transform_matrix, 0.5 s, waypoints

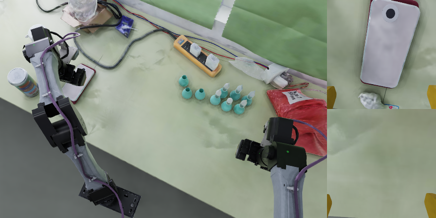R 282 -190 148, 16 0 -99, 0 -100 0, 92. L 329 532 105, 11 6 -99, 10 -99 -4, 92. Camera 36 39 1049, 31 12 -94, 36 -93 0
right matrix: 0.987 0.003 0.159 0.282 0.003 -1.000 0.000 -0.190 0.159 0.001 -0.987 0.148; gripper: 0.092
left matrix: 0.989 0.098 0.113 0.329 0.093 -0.994 0.056 0.532 0.118 -0.045 -0.992 0.105; gripper: 0.092

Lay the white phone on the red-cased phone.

right matrix: 0.988 -0.005 0.156 0.282 -0.005 -1.000 -0.001 -0.190 0.156 0.000 -0.988 0.149; gripper: 0.093
left matrix: 0.672 0.577 0.463 0.289 0.463 -0.816 0.346 0.530 0.578 -0.018 -0.816 0.213; gripper: 0.093
